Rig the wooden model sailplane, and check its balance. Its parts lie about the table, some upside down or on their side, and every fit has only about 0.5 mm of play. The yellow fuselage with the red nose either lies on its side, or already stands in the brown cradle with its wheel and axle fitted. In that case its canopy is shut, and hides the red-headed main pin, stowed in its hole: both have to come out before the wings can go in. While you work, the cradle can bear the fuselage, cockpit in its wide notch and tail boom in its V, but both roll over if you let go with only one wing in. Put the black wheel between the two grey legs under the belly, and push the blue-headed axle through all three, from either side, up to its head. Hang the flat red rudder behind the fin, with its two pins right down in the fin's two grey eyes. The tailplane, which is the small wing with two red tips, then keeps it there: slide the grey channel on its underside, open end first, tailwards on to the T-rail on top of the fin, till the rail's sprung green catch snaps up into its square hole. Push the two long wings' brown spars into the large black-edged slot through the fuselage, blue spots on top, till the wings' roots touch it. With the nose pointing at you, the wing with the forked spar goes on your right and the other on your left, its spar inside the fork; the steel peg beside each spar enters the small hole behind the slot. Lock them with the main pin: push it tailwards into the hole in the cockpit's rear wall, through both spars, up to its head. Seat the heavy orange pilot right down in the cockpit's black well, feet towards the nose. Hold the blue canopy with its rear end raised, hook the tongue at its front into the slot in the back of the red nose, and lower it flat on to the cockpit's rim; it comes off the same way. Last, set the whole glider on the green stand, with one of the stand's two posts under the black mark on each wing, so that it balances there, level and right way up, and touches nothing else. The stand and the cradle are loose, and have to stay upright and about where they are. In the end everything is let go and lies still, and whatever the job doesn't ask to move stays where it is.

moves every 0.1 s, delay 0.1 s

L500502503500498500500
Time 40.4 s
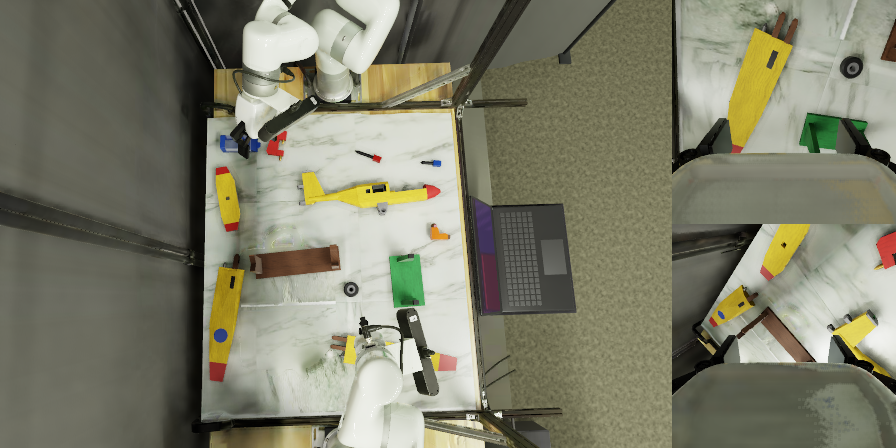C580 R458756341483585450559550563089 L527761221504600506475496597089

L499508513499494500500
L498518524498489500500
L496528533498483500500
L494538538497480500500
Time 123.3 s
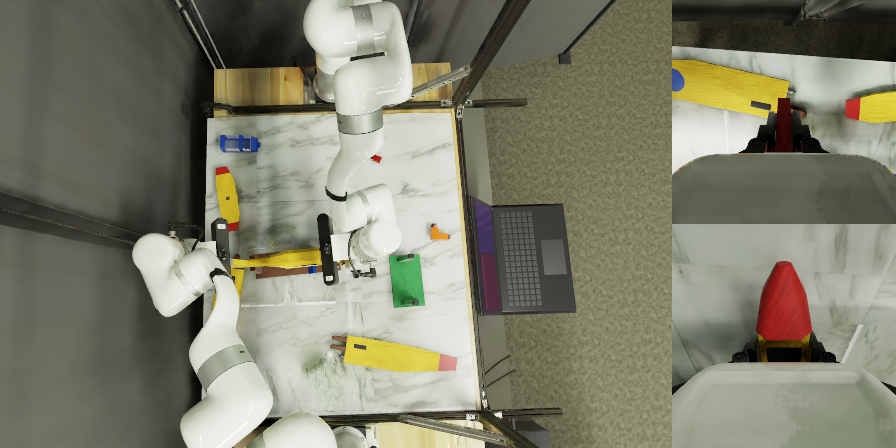C580 R514799282474597497510499401044 L421778272500600500490500600012

L506500500
L506500500
L506500500
L503500500
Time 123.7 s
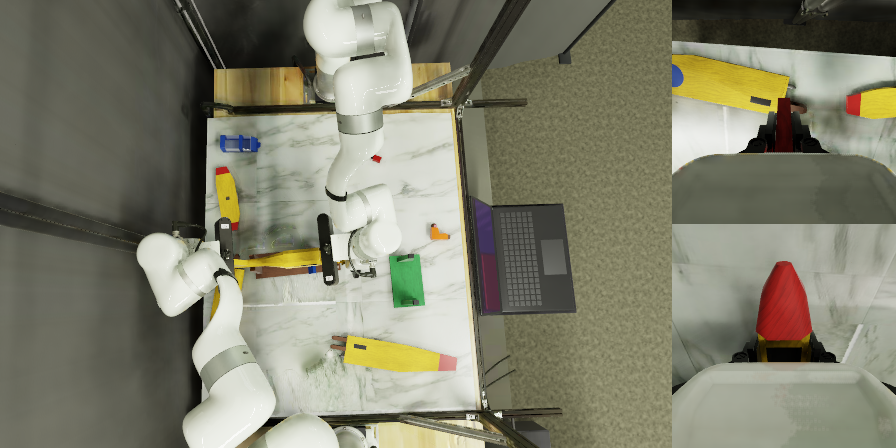C580 R514799282474597497510499401044 L423778272500600500490500600012

L501502500
L500504500
L500504499
L500504499
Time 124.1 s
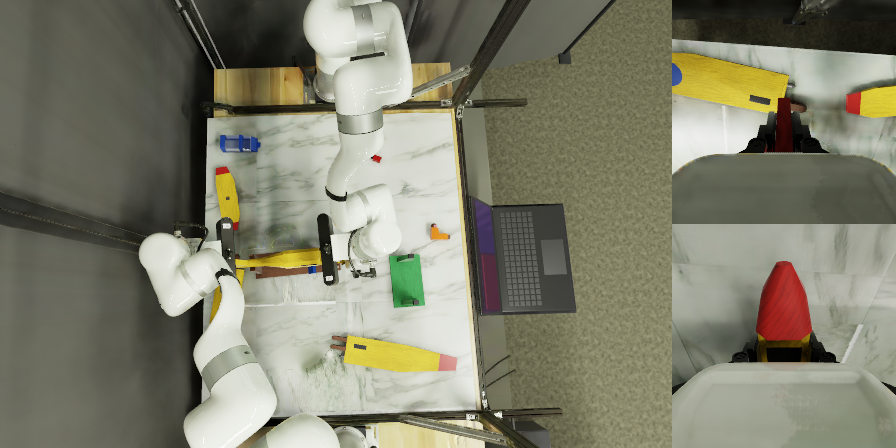C580 R514799282474597497510499401044 L424779272500600500490500600012

L500504499
L500504499
L500504499
L500504500
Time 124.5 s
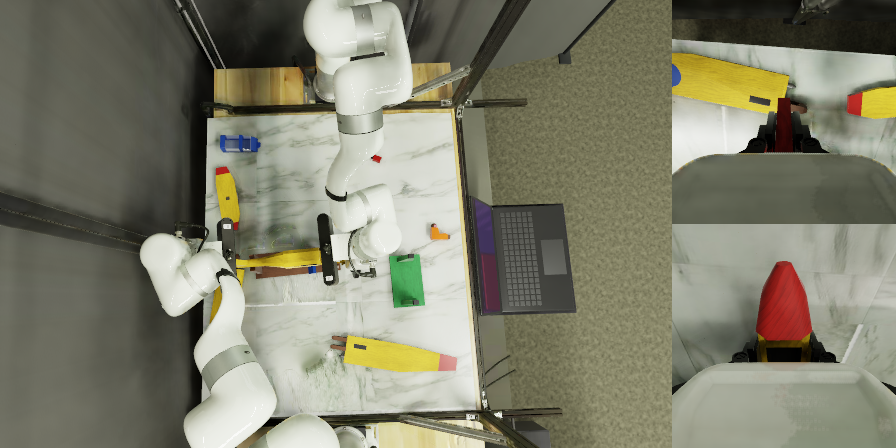C580 R514799282474597497510499401044 L424780272500600500490500600012

L500504500
L500504499
L500504499
L500504499
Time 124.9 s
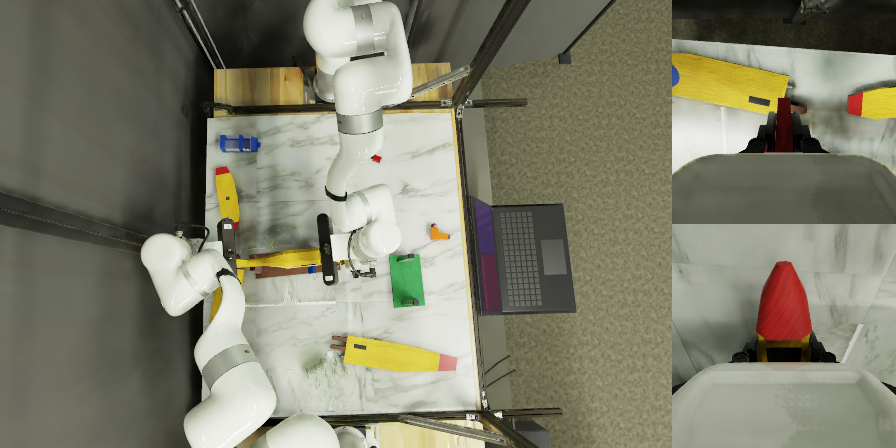C580 R513799282474597497510499401044 L424781273500600500490500600012

L500505499
L500505499
L500504499
L500504499
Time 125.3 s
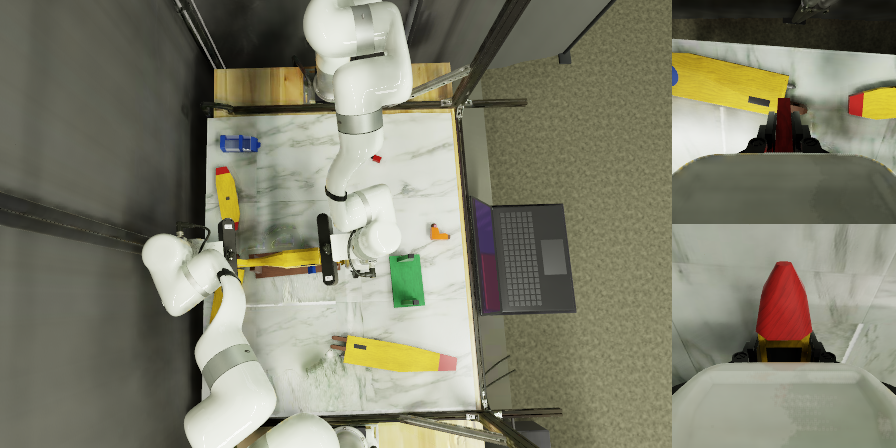C580 R513799282474597497510499400044 L424781273500600500490500600012

L499505499
L499506499
L500500500
hold
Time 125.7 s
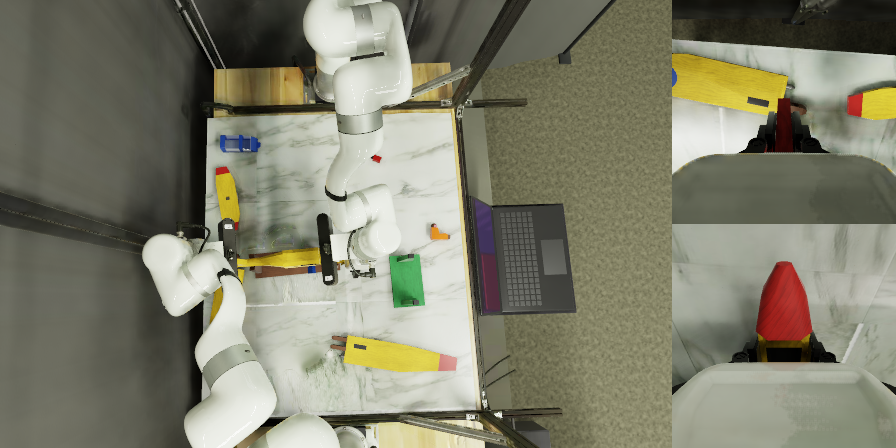C580 R513799282474597497510499400044 L424782273500600500490500600012

hold
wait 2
L499502500
L499503500
L499503500
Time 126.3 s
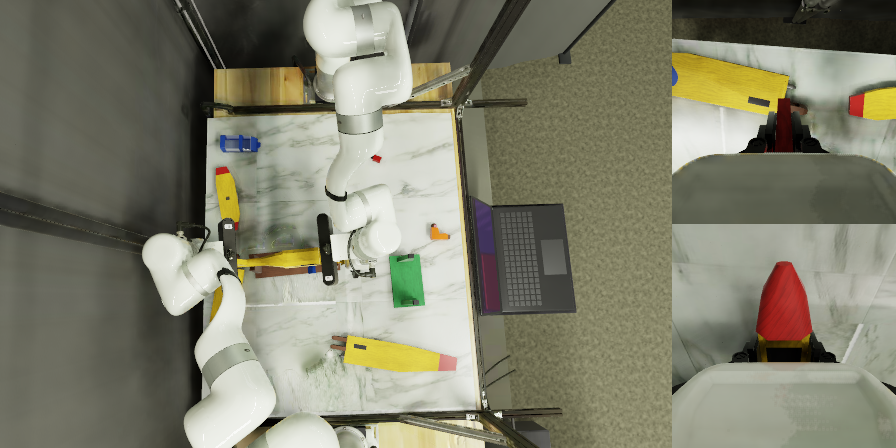C580 R513799282474597497510499400044 L424782273500600500490500600012

L499502500
L499503500
L499504500
L499504499
L500500500
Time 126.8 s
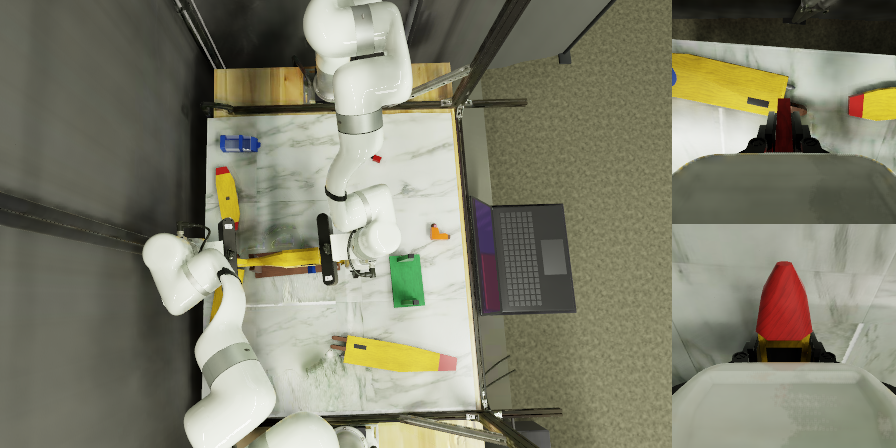C580 R513799282474597497510499400044 L424782273500600500490500600012

hold
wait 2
L500499500
L500497500
L499497500
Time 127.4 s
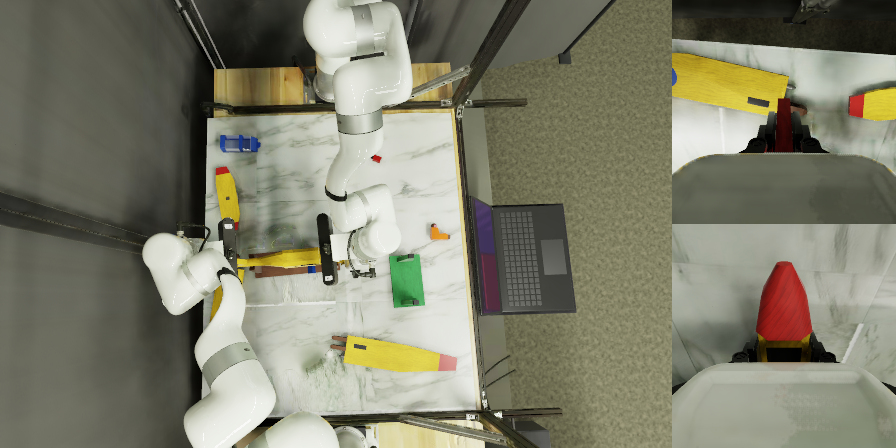C580 R513799282474597497510499400044 L424782273500600500490500600012

L498498500
L499499500
L499500500
L499501500
L499502500
L499502500
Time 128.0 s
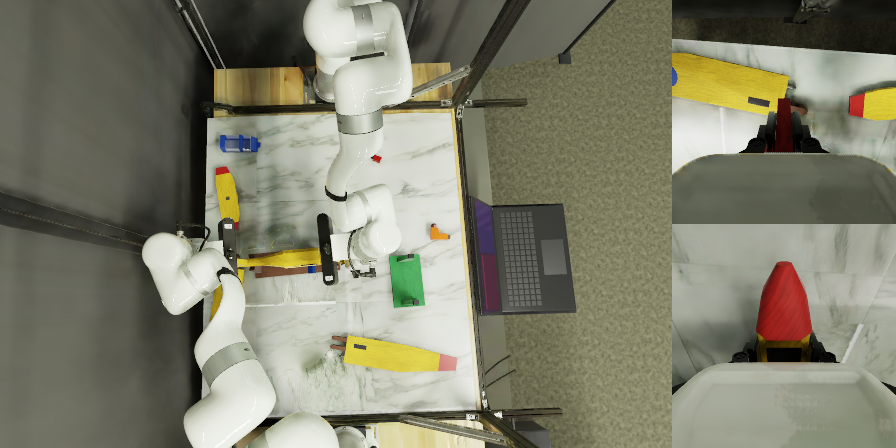C580 R513799282474597497510499400044 L424782273500600500490500600012

L499503499
L499503499
L500500500
hold
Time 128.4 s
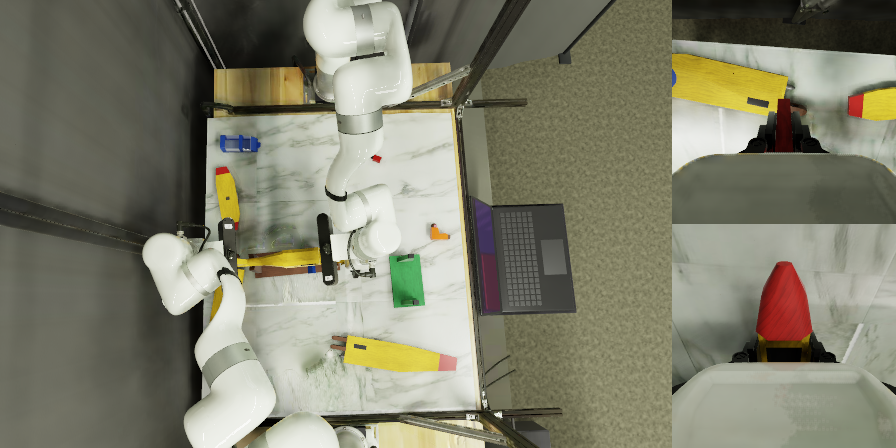C580 R513799282474597497510499400044 L424782273500600500490500600012

hold
hold
L500499500
L500497500
L500497500
L499498500
L499498500
L500498500
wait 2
L500499500500500500515
L500499500500500500515
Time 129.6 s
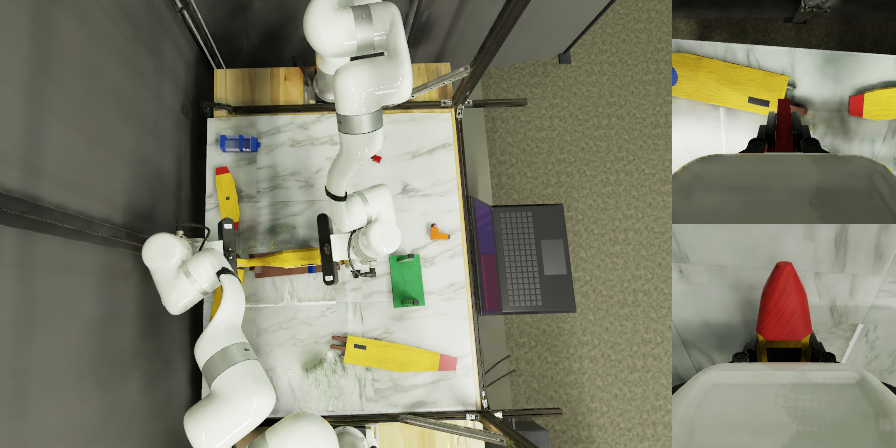C580 R513799282474597497510499400044 L424782273500600500490500600013

L500499500500500500513
hold
hold
hold
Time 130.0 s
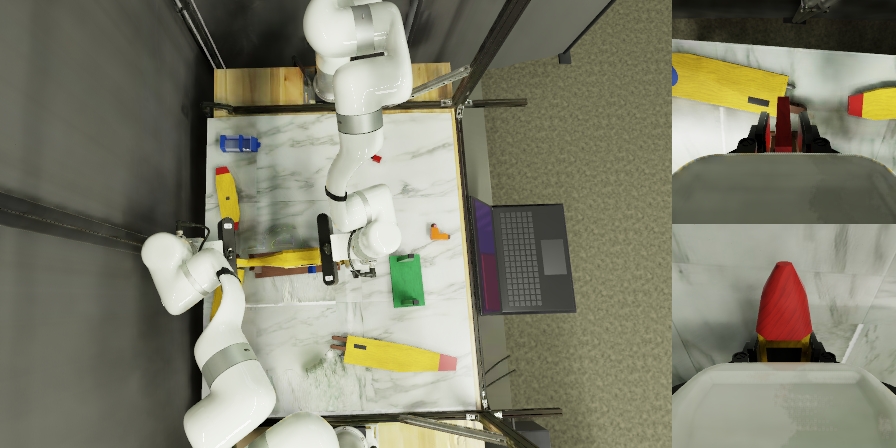C580 R513799282474597497510499400044 L424781273500600500490500600026

hold
L500493500
L500486500
L499477501
L499472501
L498469502
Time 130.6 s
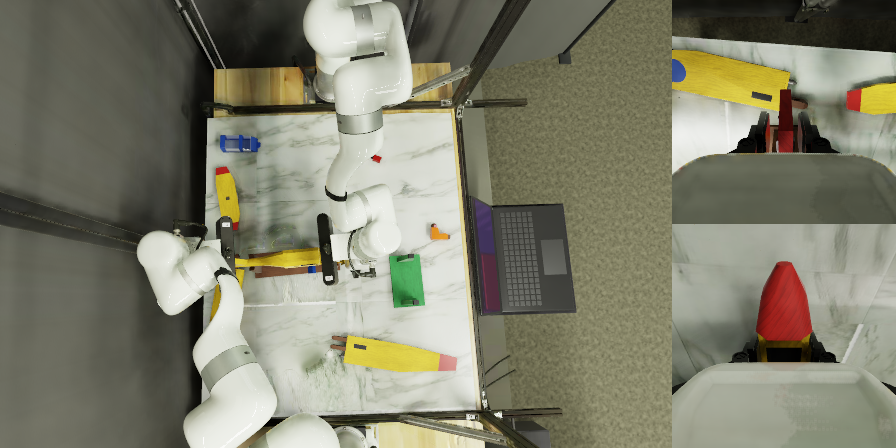C580 R513799282474597497510499400044 L424774272501600499490501600026

L498469502
L499481502
L499493502
hold
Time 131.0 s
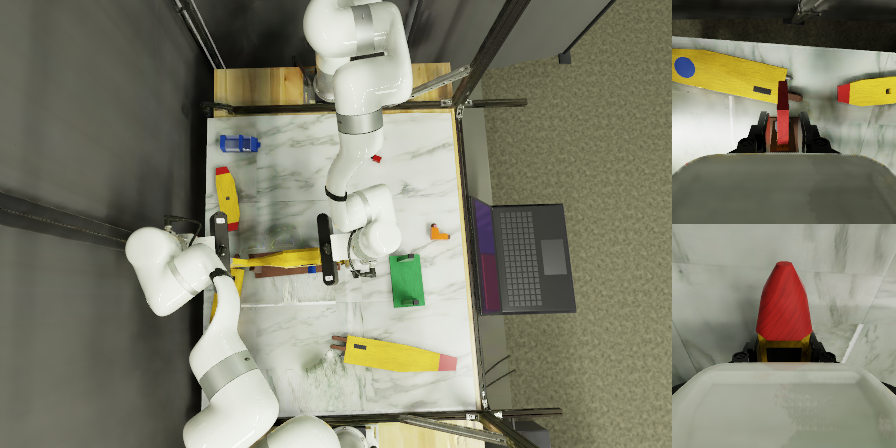C580 R513799282474597497510499400044 L424765273500600500490500600026

hold
L500503500
L499504499
L499508499
L498511499
L499514499
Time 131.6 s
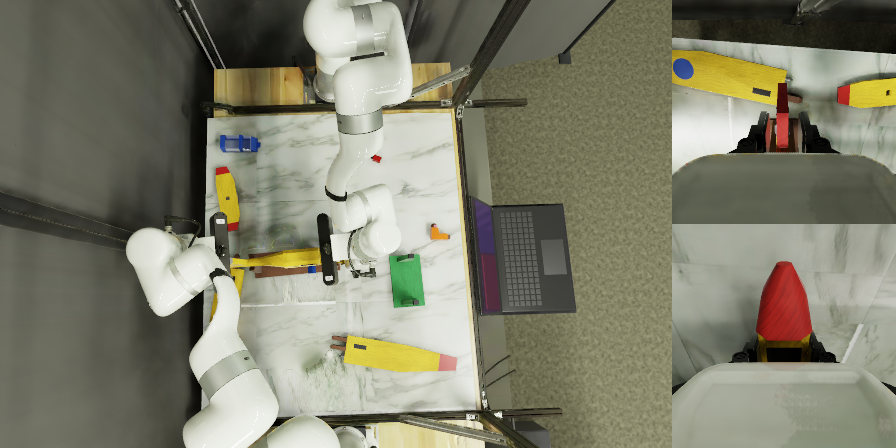C580 R513799282474597497510499400044 L423768273500600500490500600026

L499514499
L500510499
L500510499
L500510499
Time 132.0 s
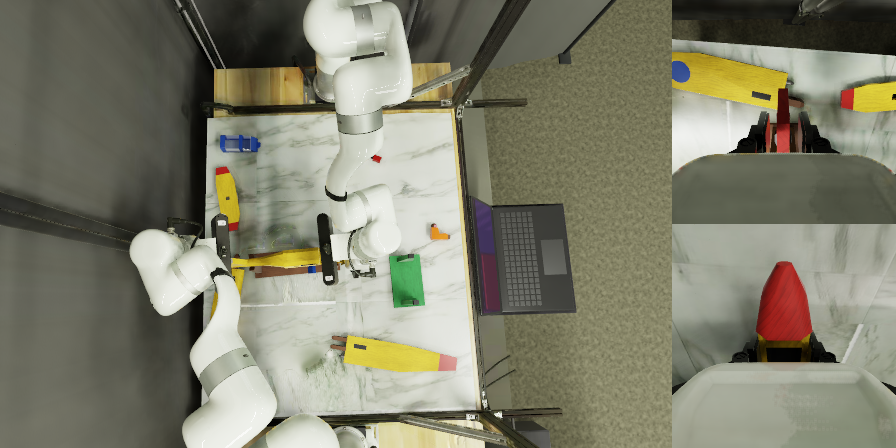C580 R513799282474597497510499400044 L423772273500600500490500600026

L500511498
L500507499
L500507500
L500507500
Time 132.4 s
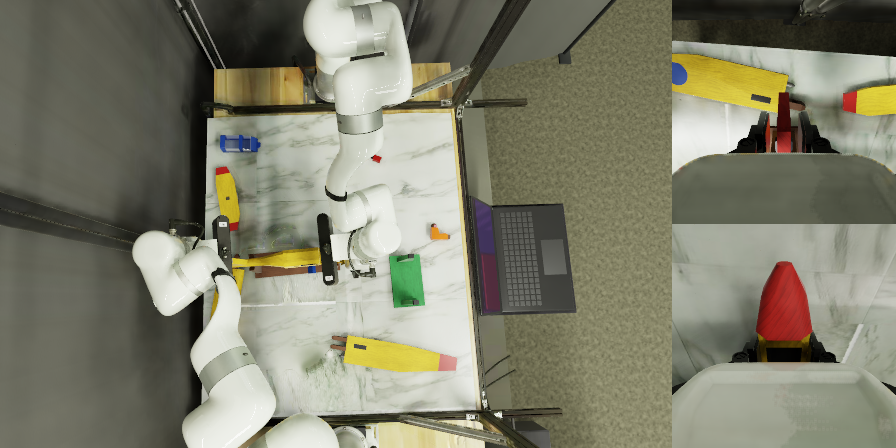C580 R513799282474597497510499400044 L422775273500600500490500600026

L501508499
L501508499
L501507500
L501506500
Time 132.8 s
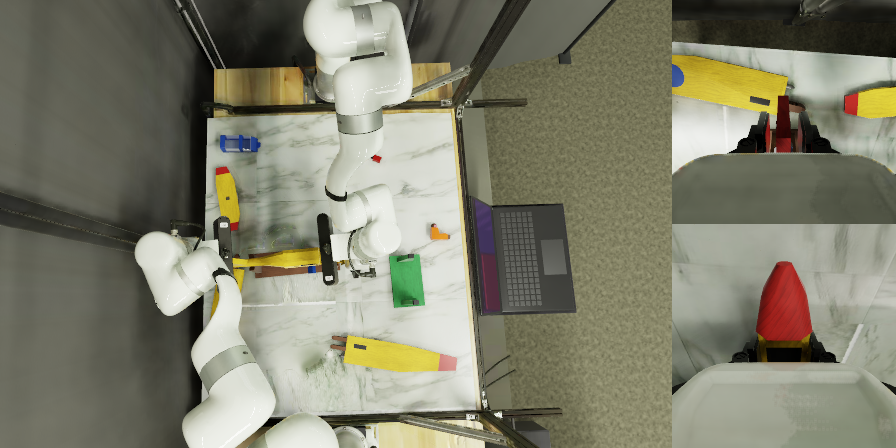C580 R513799282474597497510499400044 L423777273500600500490500600026

L501505500
L501505500
L501505500
L501505500
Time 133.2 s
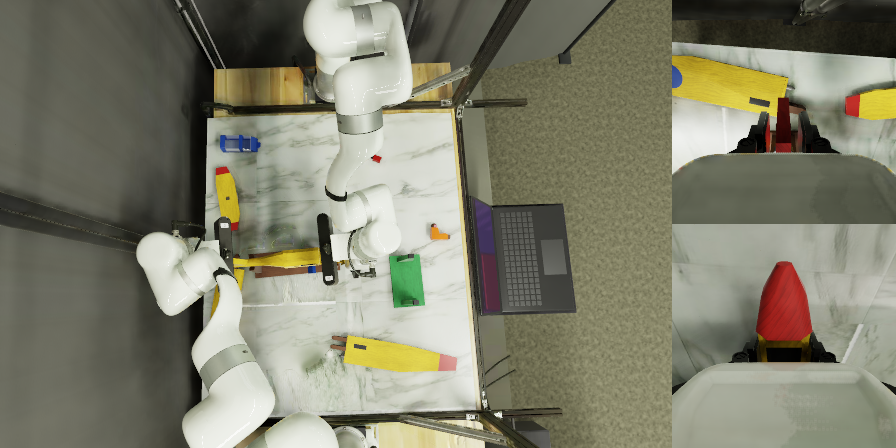C580 R513799282474597497510499401044 L422779273500600500490500600026

L501505500
L501504500
L501504500
L501504500
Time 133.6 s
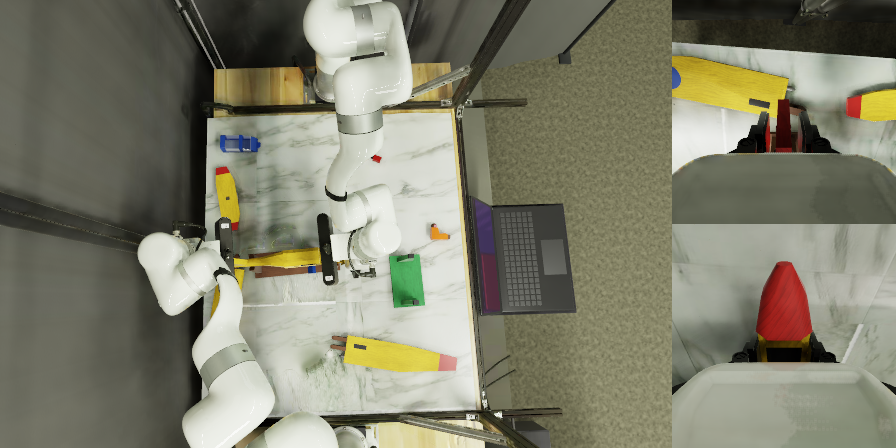C580 R513799282474597497510499401044 L422780273500600500490500600026

L501504500
L501504500
L501504500
L501504500
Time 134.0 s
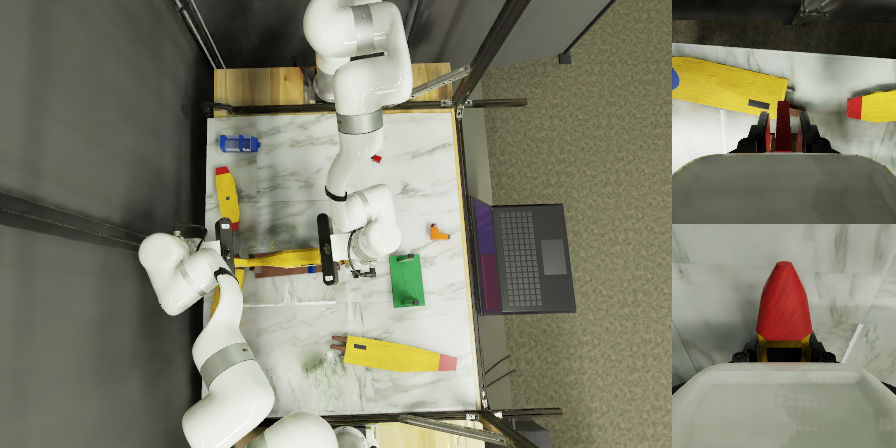C580 R513799282474597497510499401044 L422781273500600500490500600026

L501504500
L501503500
L501503500
L501503500
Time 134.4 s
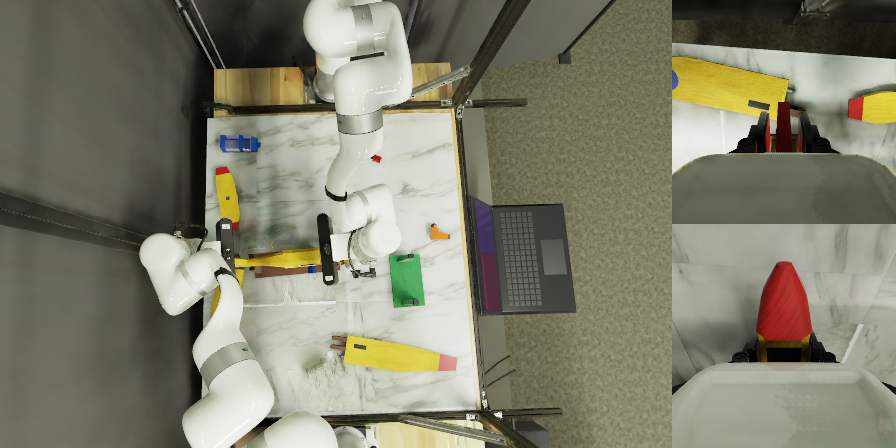C580 R513799282474597497510499401044 L422782273500600500490500600026

L501502500
hold
L501501500500500499474
L501501500500500499474
